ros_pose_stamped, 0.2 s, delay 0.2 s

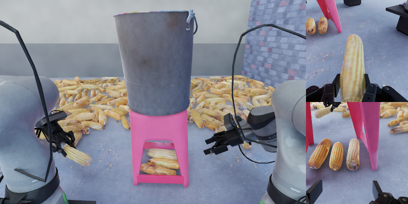R 422 -204 102, 21 82 -53, 97 -25 -1, 88. L 380 425 85, -44 -71 -55, -85 53 -1, 46. Camera -415 4 617, 94 4 -33, 4 -100 0
right_pose: {position: {x: 0.4217, y: -0.2040, z: 0.1023}, orientation: {x: -0.693, y: -0.533, z: -0.383, w: 0.298}}
right_gripper: {position: 0.0884}
left_pose: {position: {x: 0.3796, y: 0.4249, z: 0.0852}, orientation: {x: 0.423, y: -0.772, z: 0.233, w: 0.413}}
left_gripper: {position: 0.0460}

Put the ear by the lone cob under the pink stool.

right_pose: {position: {x: 0.4218, y: -0.2040, z: 0.1024}, orientation: {x: -0.693, y: -0.533, z: -0.383, w: 0.298}}
left_pose: {position: {x: 0.4206, y: 0.3033, z: 0.0957}, orientation: {x: 0.537, y: -0.682, z: 0.305, w: 0.392}}
left_gripper: {position: 0.0060}
